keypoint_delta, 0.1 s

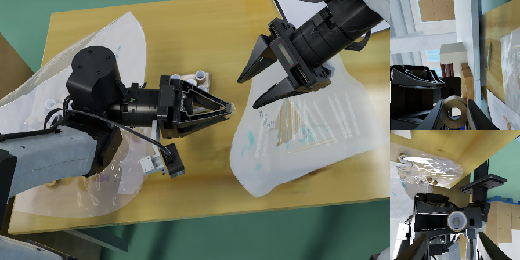R 59 506 269, -71 64 -28, 45 10 -89, 42. L 11 530 245, 100 5 -6, -4 100 8, 20. Camera 700, -5 92 38, 100 5 0

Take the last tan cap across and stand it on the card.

R498499499496496499500495491 L500500500500493500499507501
